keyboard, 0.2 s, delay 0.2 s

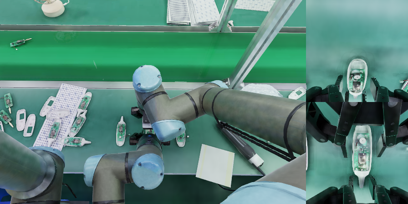R -11 747 305, 1 100 5, -100 1 -1, 30. L -10 749 242, 0 82 57, -100 0 1, 52. Camera 770, 0 89 45, 100 0 0

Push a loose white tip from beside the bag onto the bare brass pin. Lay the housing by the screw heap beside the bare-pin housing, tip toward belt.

R> r33 w9 L> r29 s18
